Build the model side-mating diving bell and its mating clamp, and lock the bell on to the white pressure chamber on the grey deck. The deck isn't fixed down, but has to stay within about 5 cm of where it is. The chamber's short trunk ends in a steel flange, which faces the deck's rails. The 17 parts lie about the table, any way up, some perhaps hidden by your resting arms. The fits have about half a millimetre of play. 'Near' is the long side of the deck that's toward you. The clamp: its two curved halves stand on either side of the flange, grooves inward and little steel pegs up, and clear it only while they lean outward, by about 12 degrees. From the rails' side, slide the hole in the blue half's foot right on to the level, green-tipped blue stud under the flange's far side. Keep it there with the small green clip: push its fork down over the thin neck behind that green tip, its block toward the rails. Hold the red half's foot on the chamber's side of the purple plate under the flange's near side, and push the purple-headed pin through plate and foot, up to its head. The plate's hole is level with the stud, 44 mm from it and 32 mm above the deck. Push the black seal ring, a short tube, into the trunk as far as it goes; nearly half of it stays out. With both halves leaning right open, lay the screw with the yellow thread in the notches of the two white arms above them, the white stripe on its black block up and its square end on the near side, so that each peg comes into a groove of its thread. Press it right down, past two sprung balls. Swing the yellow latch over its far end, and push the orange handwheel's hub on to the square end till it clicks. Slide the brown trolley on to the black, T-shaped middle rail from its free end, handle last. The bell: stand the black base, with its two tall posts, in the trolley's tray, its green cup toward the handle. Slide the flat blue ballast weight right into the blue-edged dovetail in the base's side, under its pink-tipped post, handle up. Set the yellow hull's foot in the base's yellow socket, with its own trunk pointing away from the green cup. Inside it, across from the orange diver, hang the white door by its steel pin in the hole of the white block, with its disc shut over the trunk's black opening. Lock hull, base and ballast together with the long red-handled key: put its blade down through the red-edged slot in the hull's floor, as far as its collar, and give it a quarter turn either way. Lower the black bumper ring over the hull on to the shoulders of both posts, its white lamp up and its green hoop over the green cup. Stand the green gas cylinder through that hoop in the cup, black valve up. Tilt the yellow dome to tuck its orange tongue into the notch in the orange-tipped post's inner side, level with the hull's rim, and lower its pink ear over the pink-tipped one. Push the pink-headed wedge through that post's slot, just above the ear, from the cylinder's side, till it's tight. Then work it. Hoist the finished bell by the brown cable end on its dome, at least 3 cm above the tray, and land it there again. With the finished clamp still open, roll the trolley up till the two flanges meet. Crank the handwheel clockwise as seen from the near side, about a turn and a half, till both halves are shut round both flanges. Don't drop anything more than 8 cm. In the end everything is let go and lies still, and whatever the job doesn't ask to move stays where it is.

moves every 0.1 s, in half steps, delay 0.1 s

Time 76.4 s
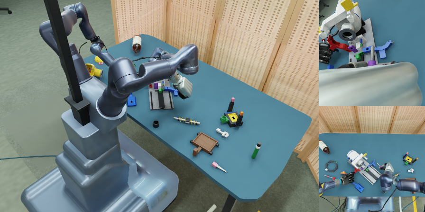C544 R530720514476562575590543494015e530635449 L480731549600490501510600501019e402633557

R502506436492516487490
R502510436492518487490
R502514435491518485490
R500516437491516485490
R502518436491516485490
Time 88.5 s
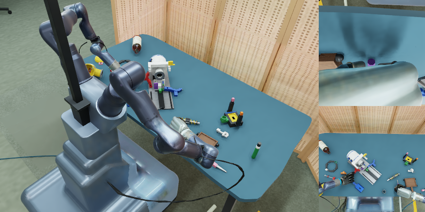C544 R534742458530588537423499564025e510672386 L480731549600490501510600501019e402633557

R503508504
R503506504
R503506504
R503506504
R503506504
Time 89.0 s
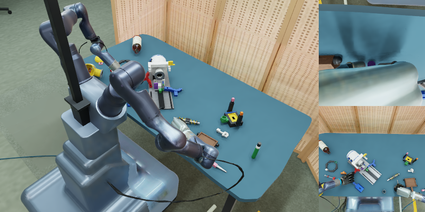C544 R534745459530588537423499564025e511673388 L480731549600490501510600501019e402633557

R503504504
R503502504
R502504502
R502504502
hold
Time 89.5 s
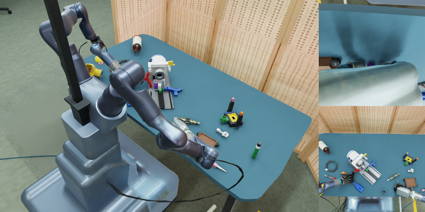C544 R535746460530588537423499564025e512673390 L480731549600490501510600501019e402633557

R500500500
hold
hold
hold
hold
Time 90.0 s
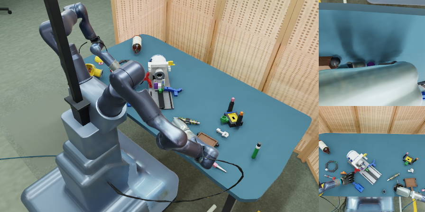C544 R535746460530588537423499564025e512673390 L480731549600490501510600501019e402633557

R500500500500500500473
R500500500500500500473
R500500500500500500489
R500500500500500500490
R500500500500500500490
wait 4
L499502496502498498490
L501502492504496497490
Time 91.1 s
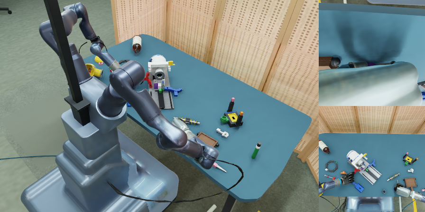C544 R535746460530588537423499564015e512673390 L480730549599489499511599503019e402634557

L505504495498494500490
L510502500496494501490
L510500500
L506500501
L504502501
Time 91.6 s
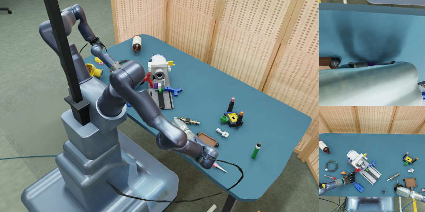C544 R535746460530588537423499564015e512673390 L481731548599489503511599502019e399636557

L506502499
L506500499
L506500499
L506500501
L506500501
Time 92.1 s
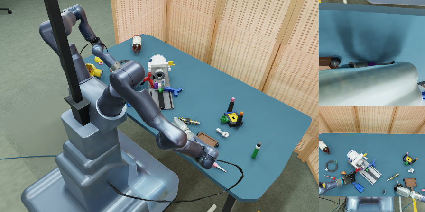C544 R535746460530588537423499564015e512673390 L483731548599489503511599502019e400636557

L506500501
L508502501
L513502502
L510500500
L510500500
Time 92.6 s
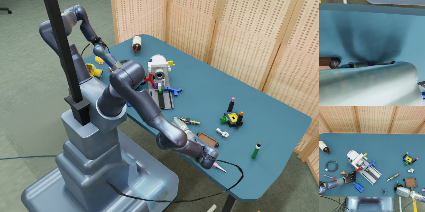C544 R535746460530588537423499564015e512673390 L485731549599489503511599502019e402636556

L513500502
L511500502
L508500501
L510500500
L508498501
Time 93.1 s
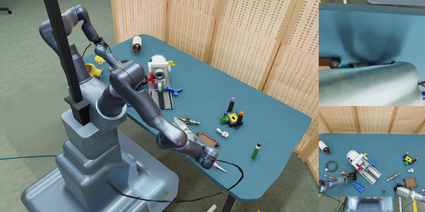C544 R535746460530588537423499564015e512673390 L487731549599489502511599502019e403636556

hold
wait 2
L500498500
L500496500
L500494500
L500494500500502500490
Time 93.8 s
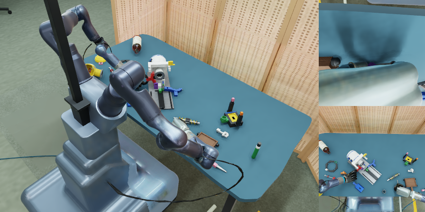C544 R535746460530588537423499564015e512673390 L487730549599489503511599502019e404636556

L500492500
L500492500
L500492500
L500492500
L504496501
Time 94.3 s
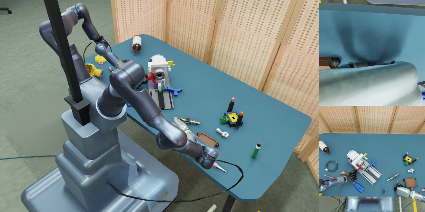C544 R535746460530588537423499564015e512673390 L487729549599489502511599502019e404634557

L506498501
L504500499
hold
hold
hold
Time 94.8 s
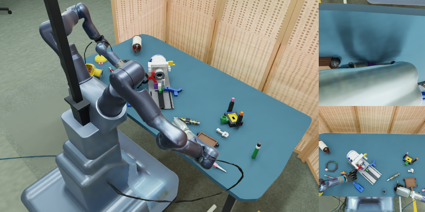C544 R535746460530588537423499564015e512673390 L488729549599489502511599502019e405634557

R500476500
R500452502
R494452521501490492490
R486462543497480486490
R482472546497480486490
R483476550499478486490
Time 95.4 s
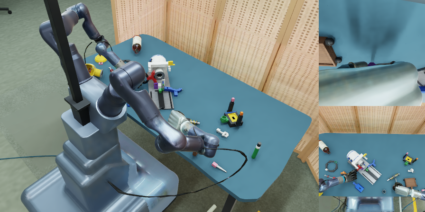C544 R531735467531586540417504556015e512670386 L488729549599489502511599502019e405634557

R478480557497476484490
R478480555497478486490
R478484555497478484490
R476486559497478482490
R476486559499478484490
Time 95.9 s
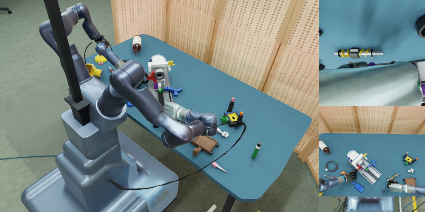C544 R526731480533584544410515540015e517669391 L488729549599489502511599502019e405634557

R478490557499480484490
R473492562499478482490e519502549
R473492562499478482490e518502552
R471496562499480482490
R469500565499480482490
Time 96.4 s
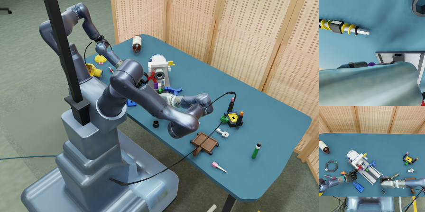C544 R519729497537579549407530522015e523668403 L488729549599489502511599502019e405634557

R466500559499478484490
R466504557499480482490
R462512560498480480490
R462510558501480482490
R464514556501480484490
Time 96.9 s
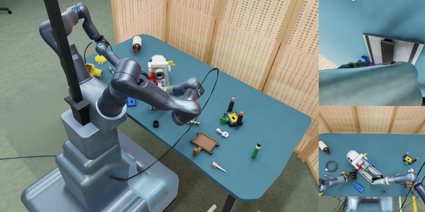C544 R510731512540573555411545505015e526667418 L488729549599489502511599502019e405634557

R461518554499480482490
R461516552499482482490
R476508533500488490490
R485510527501492494490
R487512529501494494490
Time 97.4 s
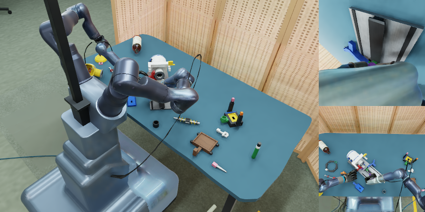C544 R503734521541569559416554495015e525666431 L488729549599489502511599502019e405634557

R485510529501494494490
R488510525499496496490
R491508516500496498490
R494504513
R499504514
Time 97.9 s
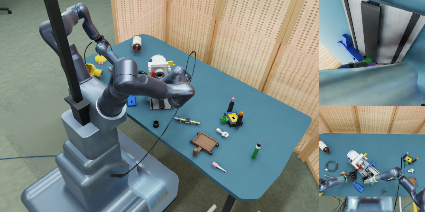C544 R501737527541568561418557492015e522666438 L488729549599489502511599502019e405634557

R497504515
R497504515
R497504517
R498502513
R497500507
